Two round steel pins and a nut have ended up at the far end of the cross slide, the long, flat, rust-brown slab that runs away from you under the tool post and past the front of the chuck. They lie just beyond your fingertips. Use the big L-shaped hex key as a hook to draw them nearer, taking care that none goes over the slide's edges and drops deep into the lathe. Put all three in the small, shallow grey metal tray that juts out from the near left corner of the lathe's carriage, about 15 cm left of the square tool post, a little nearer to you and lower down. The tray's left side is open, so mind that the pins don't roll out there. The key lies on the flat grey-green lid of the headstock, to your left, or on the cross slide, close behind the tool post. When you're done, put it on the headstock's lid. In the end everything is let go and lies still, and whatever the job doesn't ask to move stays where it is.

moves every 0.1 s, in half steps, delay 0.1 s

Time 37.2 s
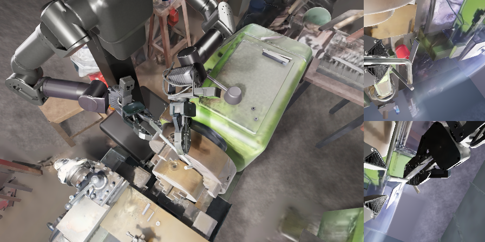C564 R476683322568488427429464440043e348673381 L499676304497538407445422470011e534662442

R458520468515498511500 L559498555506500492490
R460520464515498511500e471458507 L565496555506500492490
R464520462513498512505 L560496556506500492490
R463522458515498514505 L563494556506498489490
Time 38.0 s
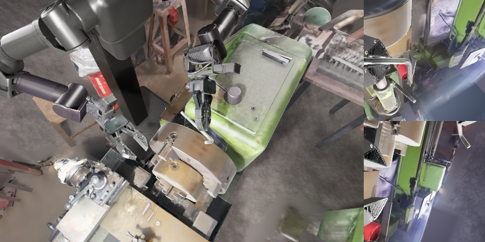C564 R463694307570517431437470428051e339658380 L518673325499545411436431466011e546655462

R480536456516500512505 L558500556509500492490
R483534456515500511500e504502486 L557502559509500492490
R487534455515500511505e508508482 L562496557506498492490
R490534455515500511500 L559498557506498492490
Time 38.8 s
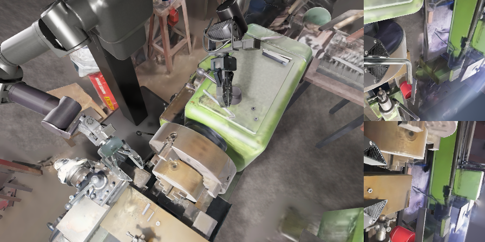C564 R457712292565547440442480421058e341657369 L538672347504554416428443460011e551648484

R505540461512502511506 L556512560512498492490
R506544465515500511500 L557508559510498491490
R508542464514500509500 L559506557510496491490
R508542464514500509500 L557508559510496491490
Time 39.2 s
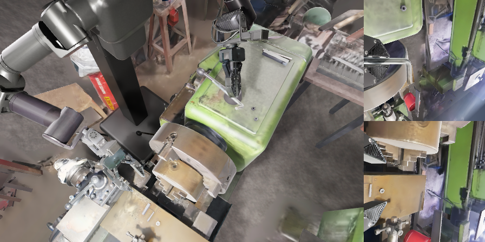C564 R458722285560558445443484420064e346658360 L547674359507560420425450456011e551644493

R508546466514500509500 L556510560510496491490
R509544465512502511500e539514460 L557514561512494489490
R510546467514502509506e542516463 L556516560513494491490e491494535
R515542465512500508506 L556518560513496491490e491496532
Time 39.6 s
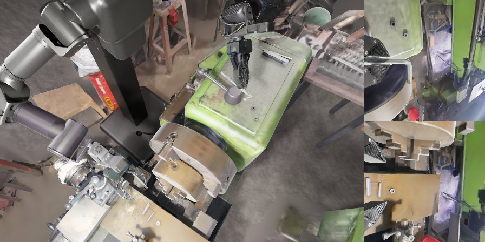C564 R458732280555568452443488419065e353659351 L557676370512565425423459451011e550640501

R512542465512500511500 L555524558513494491490
R512544468514500509500 L552530561515494492490
R515542465512500508500 L550530562515494492490
R515544465511502509500 L553530563516492491490
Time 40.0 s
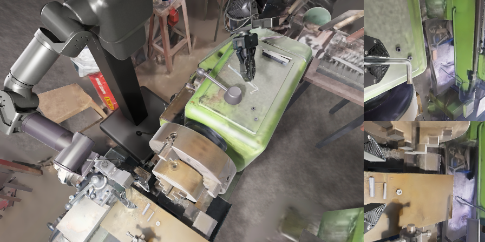C564 R460743274550577460444493417070e362662344 L566680381518571432422468447011e548638507

R517544468511502509500 L549534561516492491490
R517542468512500508500 L547536559516492491490
R516542470512500508500 L545540559516492491490
R515544468511502509500 L543542561519492491490
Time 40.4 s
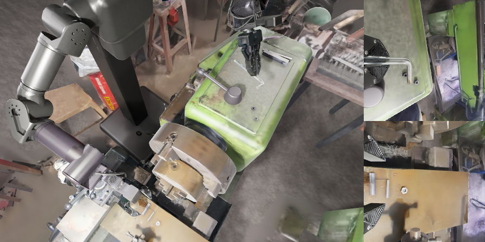C564 R461753268543584467444496417070e374666339 L575685392526576440422479441011e547636511

R516542473509500508500 L538544557517494493490
R516534475508500506500 L534538547515494492490
R511526479507500505500 L526534541512494495490e495510507
R511512488 L514524525509496498490
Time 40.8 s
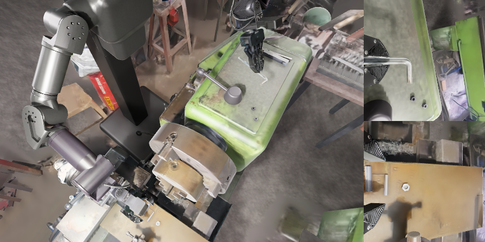C564 R462762264538588473444499417070e386669335 L581691401532580449423490437011e546636513

R508510491503500503500 L511522522507496499490
R506514492 L513520521507496499490
R507516493503500503500 L514520522507496499490
R505512493 L513518521506496498490
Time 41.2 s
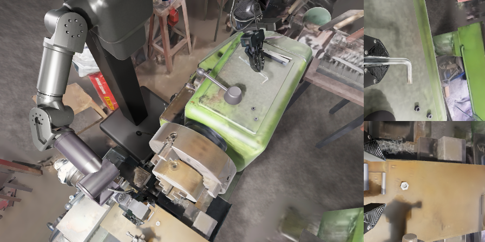C564 R463765262536590475444499417070e391669334 L583694404534581453424494435011e545637514

R507508493503500500500 L509518519506498498490
R505508493503500500500 L509516519504498499490
R506508495501500501500 L507516517506498500490
R506508495501500501500 L507516517507498499490
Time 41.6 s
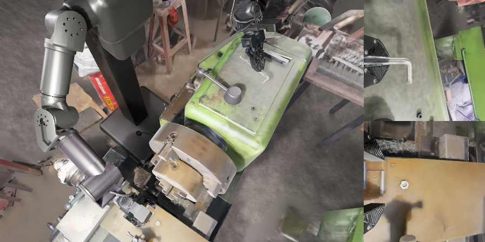C564 R463767261535591476444500417070e395669333 L585696407536582455425497434011e545637514

R506508498 L508514515
R503502497 L505508509
L504508507
L504508507
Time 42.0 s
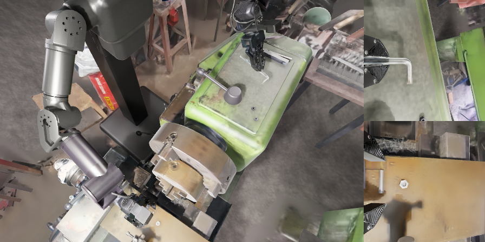C564 R464768260535591477444501417070e397669333 L585697408537582456425499434011e545637514

L504506507
L504506507
L504506507
L502506506
L501504504
hold
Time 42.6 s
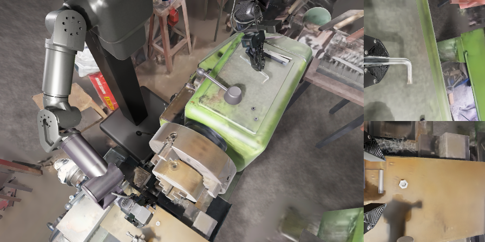C564 R464768260535591477444500417070e398669333 L586698408537583457425499434011e545637514

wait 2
R503514497 L501510501
R506526498501500501500 L500518500
R508532501 L497524500
R509530498 L497524500
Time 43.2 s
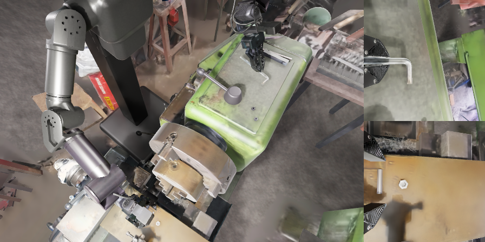C564 R465771260534591477444500417070e401670333 L586700409537583457425499433011e545638514

R507530496 L497524500
R506530498500504500500 L497522497
R504516499500504500460 L497514497500498500521
R500506500500500500460 L497506497500500500521
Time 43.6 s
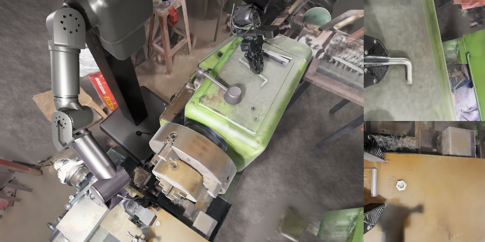C564 R466777259534591477443501418065e408671334 L587704409537583458426499433012e544639514

R499500496500500500460 L495502497499502501518
R497502500501500501460 L493500495499502501507
R499500501500500500460
R499500501500500500460
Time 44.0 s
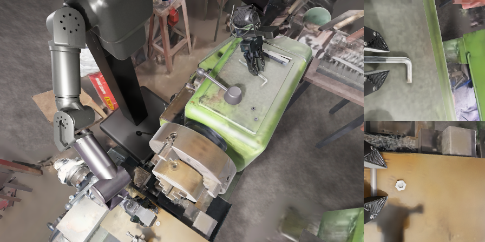C564 R467777259534591477444501417047e409671334 L586705409537583457426499433031e544639514

hold
hold
R499482499 L499470499
R499466499 L499440499
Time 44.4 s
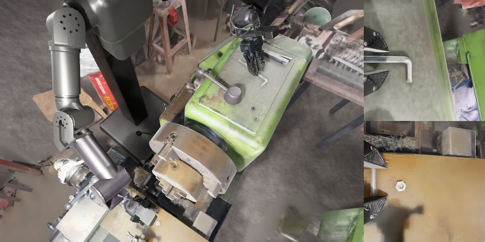C564 R466777259534591478443501418047e408671334 L586704409536583458425499433031e544638514

R502464496 L507430496
R501478499 L509442498
R501486501 L507458499
R501488501 L507466499
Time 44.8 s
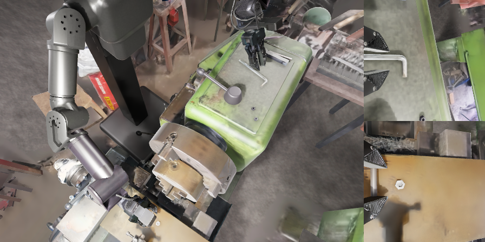C564 R466772259534591477443501418047e404670333 L585694409536583457425498434031e545636514

R503490500 L507472499
R503492500 L506476500
R503494500 L506480500
R500494500 L504482499
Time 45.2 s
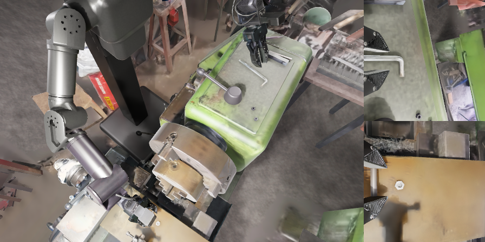C564 R466770259534591477443501417047e403670333 L585690409536583457425499434031e545635514

R500494500 L504482499
R501494499 L504482499
R503494500 L504484499
R503494500 L504490499
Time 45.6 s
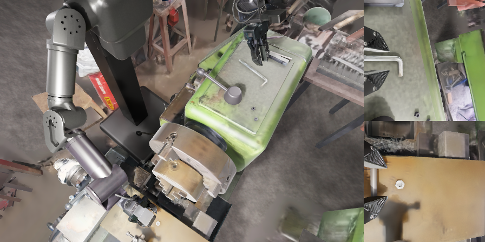C564 R466769259534591477443501418047e402669333 L585687409537583457425499434031e545634514

R503496500 L504494499
L503496497
L503496497
hold
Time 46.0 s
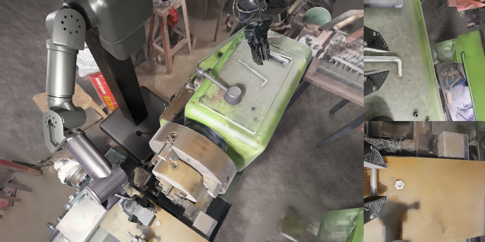C564 R466769259534591477443501418047e401669333 L586686409537583457425499433031e546634514

hold
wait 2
R494458524
R489416547499498501490
R483396556496494501490
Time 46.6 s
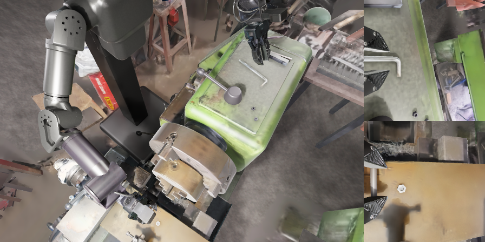C564 R466763263534591478443501418047e396669333 L586686409537582457425499433031e546634513

R481402563496494501490
R478408568
R476412572
R471420576499496501490
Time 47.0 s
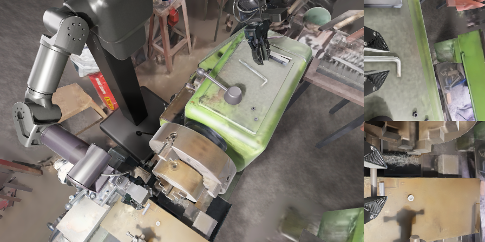C564 R462743276534591477445499417047e380665335 L586686409537582457425499433031e546634513

R468428579
R470446569496498501490
R474462561
R474474564e452482521
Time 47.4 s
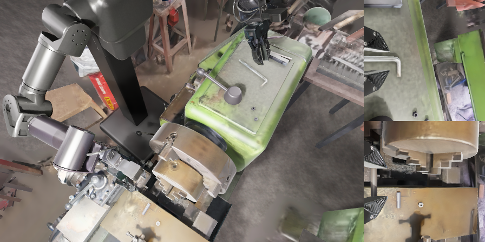C564 R456729291533591476447497416047e370665340 L586686409537582457425499433031e546634513

R472478559e444468518
R458492558
R461498564500498503490
R462506566e448488541
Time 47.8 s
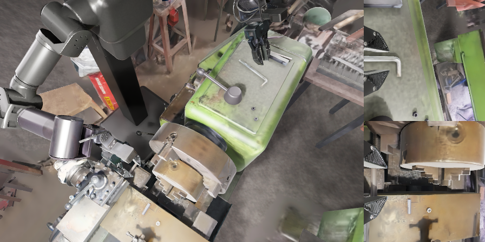C564 R451725304533591475447496415047e361663346 L586686409537582457425499433031e546634513

R461510561e445482543
R452524561
R454530560
R457536557e451488562
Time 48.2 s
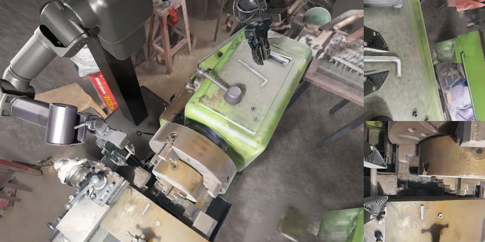C564 R443727315533591475447496415047e352662356 L586686409537582457425499433031e546634513

R457538551e448472559
R450548549
R452552548
R453554544
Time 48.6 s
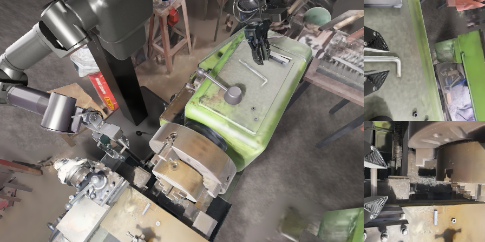C564 R435735324533591474447495415047e343660368 L586686409537582457425499433031e546634513

R455556543503502500490
R455560540
R457562539506502500490
R454564533506502500490
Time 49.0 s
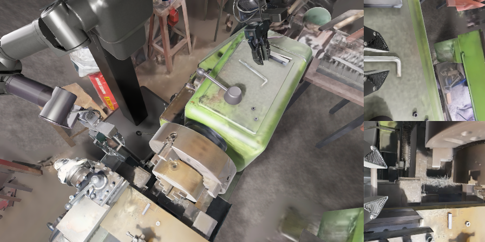C564 R427745330534590474447496415047e338656378 L586686409537582457425499433031e546634513

R454566527
R453568526
R455568521504502502490
R455568519506504500490
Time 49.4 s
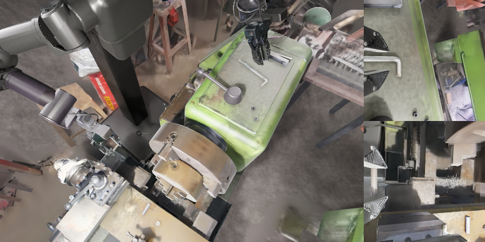C564 R419758334534591475447497416047e336653383 L586686409537582457425499433031e546634513

R458568516
R458568513
R461568510
R463566506503502500490
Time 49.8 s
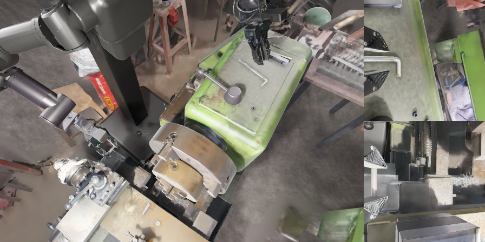C564 R411771336534591476446498416047e336654385 L586686409537582457425499433031e546634513

R463566506
R467566502e515534514
R470568502503502500490e519540515
R487556501
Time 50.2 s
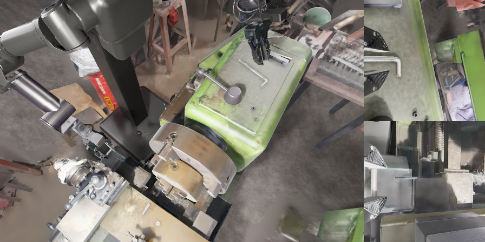C564 R404784337534591477445500416047e338659386 L586686409537582457425499433031e546634513

R497544500
R504536499
R503536500
R503522500500500497514
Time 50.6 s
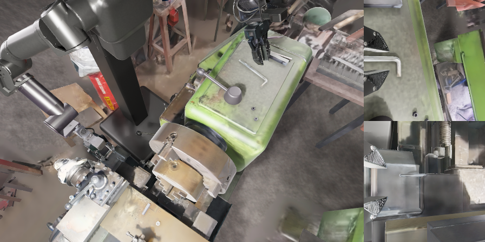C564 R402792337534591478445500417047e341664387 L586686409537582457425499433031e546634513

R504508502500500497510
R501502501500500500508
hold
hold
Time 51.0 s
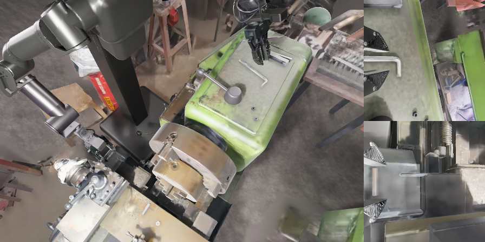C564 R403794336534591478444500417055e342666387 L586686409537582457425499433031e546634513

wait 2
R500476500
R500448500
R496418498
R494400500
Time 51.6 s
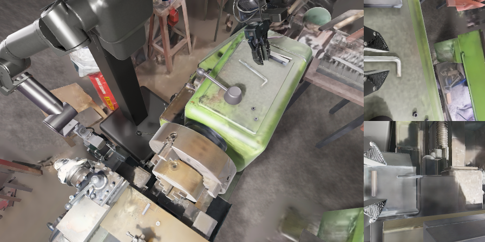C564 R404787337535591478444501417055e340662387 L586686409537582457425499433031e546634513

R494436500
R493478501
R493500504
hold
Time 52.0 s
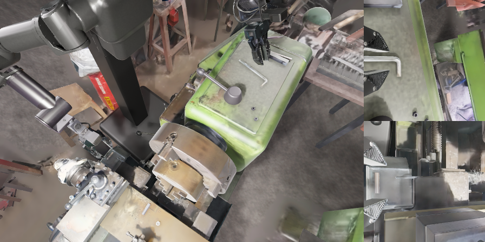C564 R403777337535591478445501417055e336654387 L586686409537582457425499433031e546634513

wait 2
R533472486496496501500
R570442473491492502500
R596422463489488499500
R593420463489488499500
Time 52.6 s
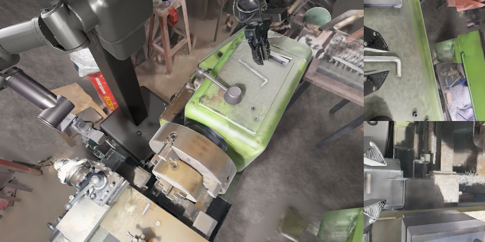C564 R411770334533591476447497415055e336654384 L586686409537582457425499433031e546634513

R587416463489486499500
R584412462487486498500
R579408459486486499495e518518463
R576408459487486498495
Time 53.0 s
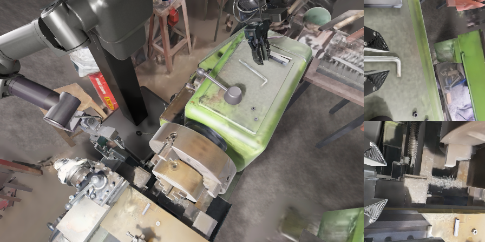C564 R426754328535590473455490411055e338656376 L586686409537582457425499433031e546634513

R575404449487486498495
R571406445487488498500
R568414435488490495500
R562426431490490495500
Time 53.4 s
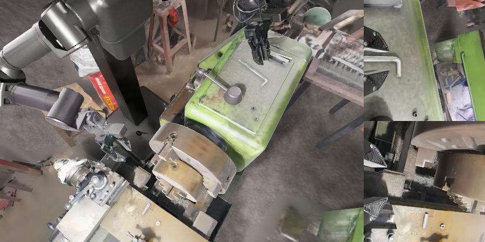C564 R439737320537588470463485408050e344659365 L586686409537582457425499433031e546634513

R548450431492494497500
R542468430493498495500
R536492438499502496500
R534502435500504494500
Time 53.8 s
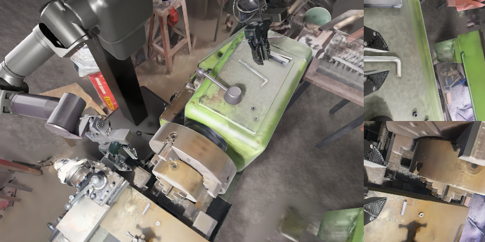C564 R449729307541585468466482408050e350659354 L586686409537582457425499433031e546634513

R531512435500504494495
R528520435500506494495
R523528439503506495495
R523532442503506495500
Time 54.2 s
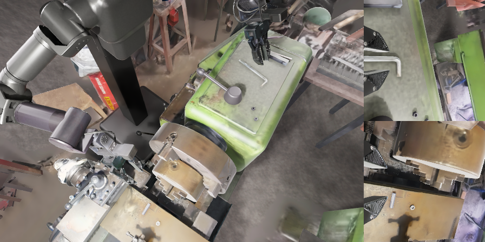C564 R455732295543584467462484409046e356659347 L586686409537582457425499433031e546634513

R522534440502508496500
R525536443503508495500
R526538445503510495500
R524540446503510495500
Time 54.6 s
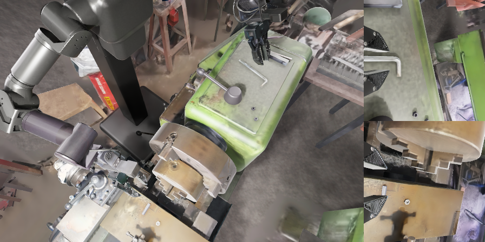C564 R459739283544583467456488411045e363662343 L586686409537582457425499433031e546634513

R526540451505508493500
R524542449503508495500
R524544449503510495500
R527544452505510493500
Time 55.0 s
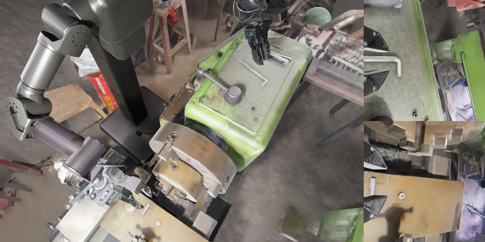C564 R463748273545582466451491414045e371668341 L586686409537582457425499433031e546634513

R524544452505510493500
R524544452503510495500
R522542456503508495500
R522536464504508496500
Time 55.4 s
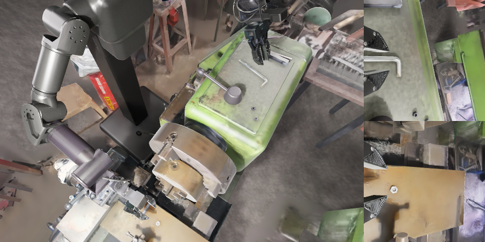C564 R467757263546581465445496417045e382673340 L586686409537582457425499433031e546634513

R516528470503506497500
R514512482
R506512486501504499500
R508514485
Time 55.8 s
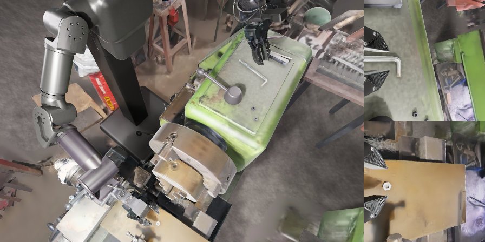C564 R470762258547581465442498419045e390675339 L586686409537582457425499433031e546634513

R509516486501502499500
R509510489
R508508491500502497500
R508508491
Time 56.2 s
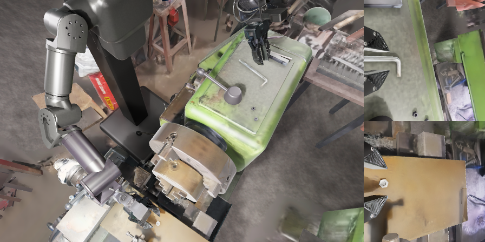C564 R471765255547581465440500420045e394675338 L586686409537582457425499433031e546634513

R503510492
R506508492500502500500
R505506493
R504504496
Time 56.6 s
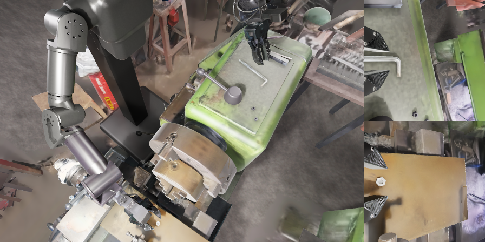C564 R471767254547581464439500421045e397676338 L586686409537582457425499433031e546634513

hold
hold
hold
hold
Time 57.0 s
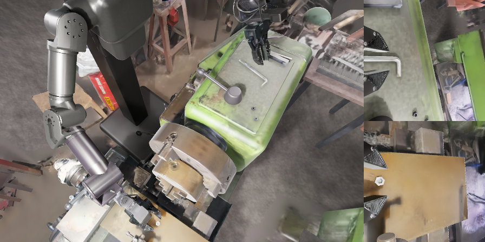C564 R472767253547581464439500421045e398676338 L586686409537582457425499433031e546634513

R507512499
R509524498501498499500
R511530498
R507528493501498501500
R512526495500496500500
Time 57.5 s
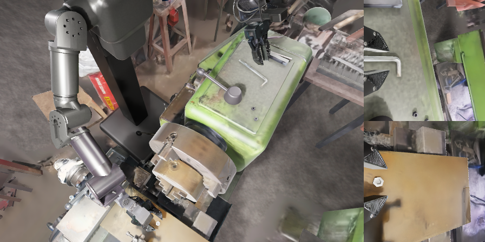C564 R473772253548581465440501420045e404676338 L586686409537582457425499433031e546634513

R512526492
R506516495501498501460
R504504499501500501460
R502496496500500500466
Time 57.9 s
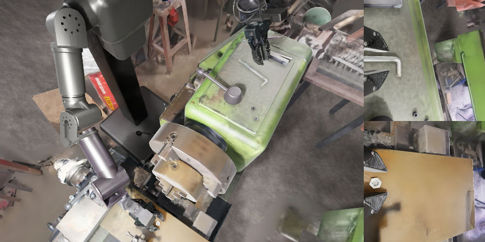C564 R475776252548581466442501419026e412675337 L586686409537582457425499433031e546634513

R499500501500500500483
R499500501500500500483
R499502501500500500483
R499484499
